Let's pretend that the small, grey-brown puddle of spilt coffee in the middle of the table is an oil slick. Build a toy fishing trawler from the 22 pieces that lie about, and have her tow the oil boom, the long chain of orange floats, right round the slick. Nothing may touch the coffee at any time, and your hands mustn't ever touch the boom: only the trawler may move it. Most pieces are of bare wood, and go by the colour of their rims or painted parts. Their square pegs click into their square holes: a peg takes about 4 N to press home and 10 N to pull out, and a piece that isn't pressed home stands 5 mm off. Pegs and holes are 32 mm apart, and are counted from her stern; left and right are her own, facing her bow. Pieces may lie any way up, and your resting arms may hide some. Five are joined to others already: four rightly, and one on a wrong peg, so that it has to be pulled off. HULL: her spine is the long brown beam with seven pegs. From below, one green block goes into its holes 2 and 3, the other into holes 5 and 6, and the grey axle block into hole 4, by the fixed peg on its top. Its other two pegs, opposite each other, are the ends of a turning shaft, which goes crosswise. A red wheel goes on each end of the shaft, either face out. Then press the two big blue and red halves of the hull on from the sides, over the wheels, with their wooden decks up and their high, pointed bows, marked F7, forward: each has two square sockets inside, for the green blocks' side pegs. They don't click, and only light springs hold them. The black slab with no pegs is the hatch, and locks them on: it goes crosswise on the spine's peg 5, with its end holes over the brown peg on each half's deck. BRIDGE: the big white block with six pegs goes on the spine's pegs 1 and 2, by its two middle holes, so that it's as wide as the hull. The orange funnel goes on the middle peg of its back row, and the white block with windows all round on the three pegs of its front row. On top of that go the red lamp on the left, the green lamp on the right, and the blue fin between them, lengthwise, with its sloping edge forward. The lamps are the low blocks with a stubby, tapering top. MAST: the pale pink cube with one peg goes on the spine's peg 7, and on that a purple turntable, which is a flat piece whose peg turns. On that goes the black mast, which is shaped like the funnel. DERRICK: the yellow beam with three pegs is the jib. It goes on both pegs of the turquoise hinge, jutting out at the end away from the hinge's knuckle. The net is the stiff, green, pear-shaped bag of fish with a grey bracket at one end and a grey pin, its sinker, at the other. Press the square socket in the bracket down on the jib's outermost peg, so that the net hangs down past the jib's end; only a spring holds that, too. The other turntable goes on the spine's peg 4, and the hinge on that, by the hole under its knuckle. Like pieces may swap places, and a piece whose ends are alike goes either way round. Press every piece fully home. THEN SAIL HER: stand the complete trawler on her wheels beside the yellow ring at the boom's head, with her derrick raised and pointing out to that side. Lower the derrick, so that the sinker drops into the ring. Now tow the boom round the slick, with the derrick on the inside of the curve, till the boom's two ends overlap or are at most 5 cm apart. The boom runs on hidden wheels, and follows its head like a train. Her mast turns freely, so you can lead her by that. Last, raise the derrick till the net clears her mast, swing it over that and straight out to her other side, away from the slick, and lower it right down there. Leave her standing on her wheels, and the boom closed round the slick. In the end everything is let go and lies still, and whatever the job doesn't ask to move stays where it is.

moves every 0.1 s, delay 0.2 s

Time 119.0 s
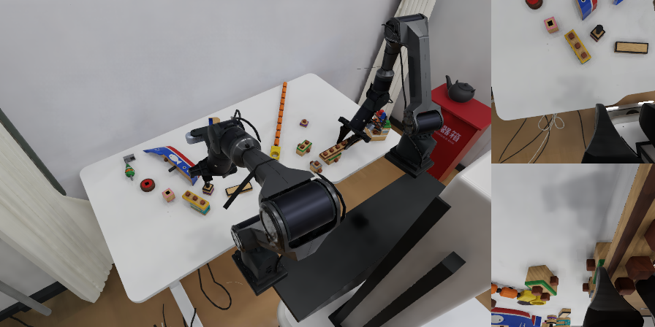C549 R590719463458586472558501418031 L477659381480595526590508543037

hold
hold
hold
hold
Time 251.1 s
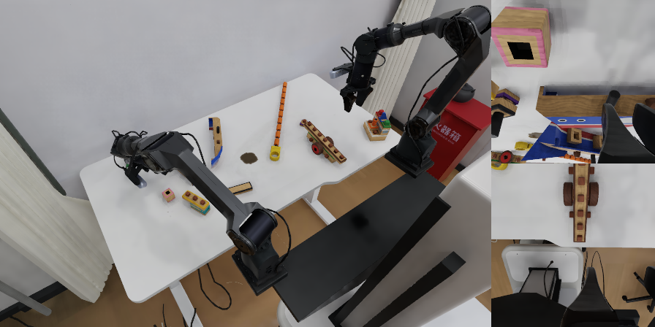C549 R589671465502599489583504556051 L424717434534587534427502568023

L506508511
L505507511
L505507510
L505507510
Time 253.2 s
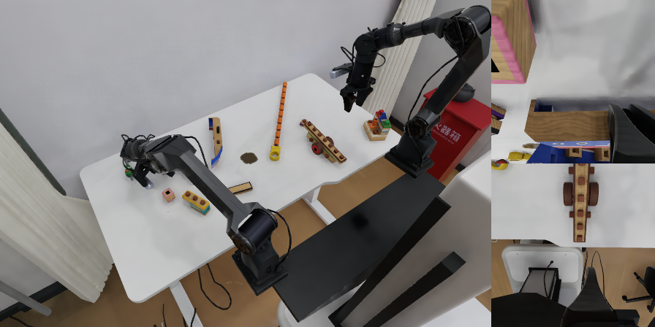C549 R589671465502599489582504556045 L427724438534587535427501569012

R490505511503517499500 L501456500499506509490
R489504511503514500500 L499460501499506509490
R486505514504516501500 L498468502498508513490
R483506516505519501500 L498475500497510517490
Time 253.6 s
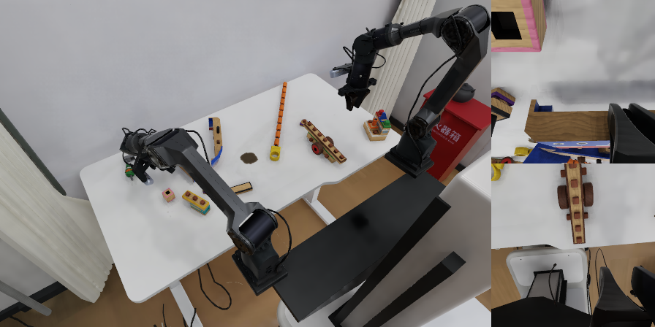C549 R589672466504599489589502546025 L428717438532589533430499571012

R481507518505523501500 L500478500497513520490
R480508519506524501500 L499479502498515521490
R480508518505524501500 L497479503499516521490
R480508518505524501500 L496480504500516521490
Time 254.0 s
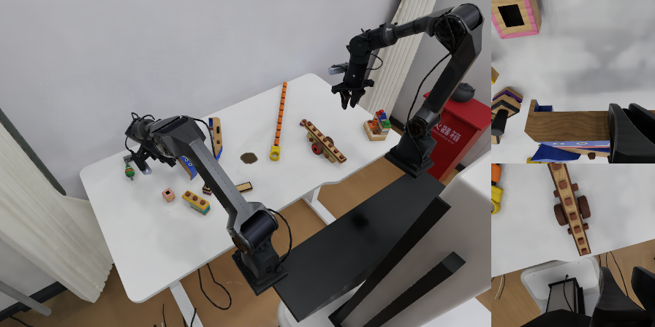C549 R585674469503600492597499526025 L430710438521594527440491579012

R480508518505525502500 L497480504501517522490
R480509518505525502500 L497479506501517522490
R479509517505524502500 L498477508501518521490
R479509517505524503500 L498476509502518521490
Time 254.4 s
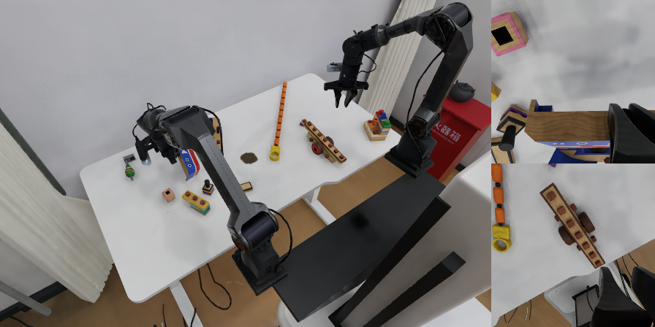C549 R581677474502600495600498498025 L431706439506597523458481589012

R479509517505524503500 L500475510503518520490
R479510516505524503500 L500475511503518520490
R478510516504524504500 L502473512504519520490
R478510515504524504500 L503472513504519520490
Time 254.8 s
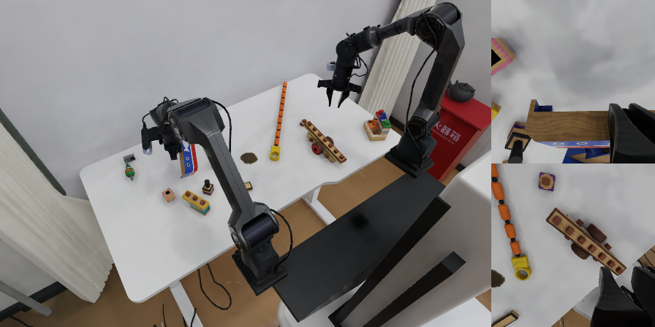C549 R577680478501600499597499475025 L433701441493597524478475594012

R478510515504524505500 L505471514505520519490
R478510515504524505500 L507470515505520518490
R478511515504524505500 L509470515506520518490
R478511514503524505500 L511470516506520518490
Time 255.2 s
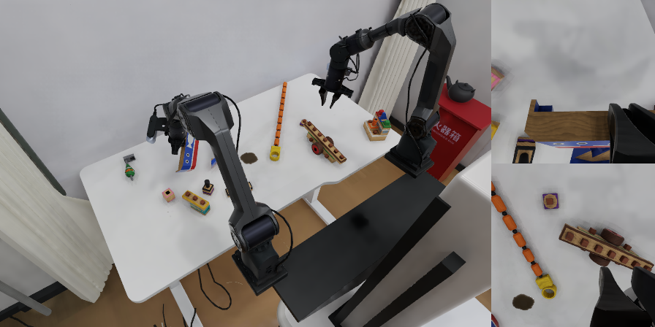C549 R571684482499600503585502447025 L437695445480593530507471595012

R478511513503524505500 L513471518507521518490
R478510513503523505500 L514472519507522517490
R481508510503518505500 L516473520507522516490
R484506508502513504500 L518474521507522516490
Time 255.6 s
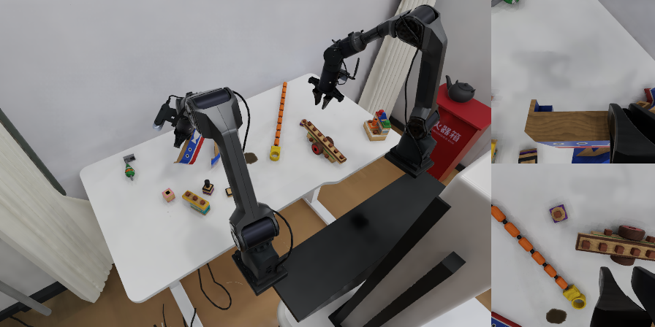C549 R566687486497600506567506426025 L443689449473588539533470589012

R488504505502507503500 L521476522508522515490
R491502503502503502500 L523478523508522514490
R492501502 L525480523508523514490
R493501502 L527482524508523513490
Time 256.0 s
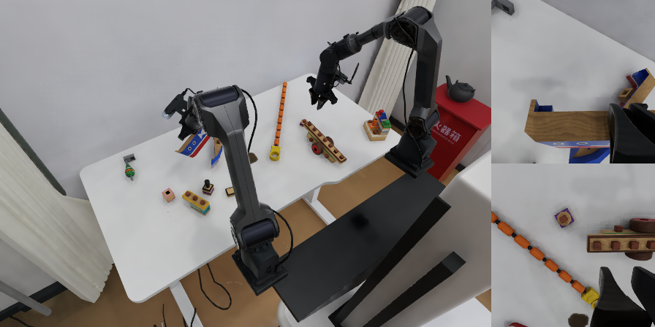C549 R564689488496600508556509417025 L450685455472582550557472577012

R493501502 L530484525509524513490
R493501501 L532486525509524512490
R494500501 L535489525508524511490
R496500501 L537492524508524510490
